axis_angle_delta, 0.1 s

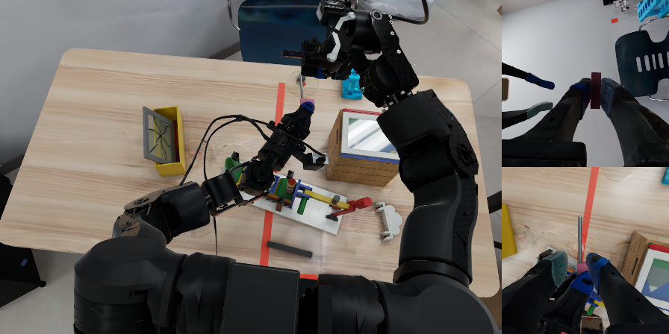R 453 -37 281, 31 27 -91, 18 -96 -22, 17. L 413 -44 219, 90 -44 -2, 9 21 -97, 8. Camera -6 22 863, 38 5 -92, 13 -99 0

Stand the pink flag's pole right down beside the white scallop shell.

right gripper: 1.8
left position: -0.4 0.3 -0.1; rotation: -0.38 0.90 0.21 2.6; gripper: 0.0
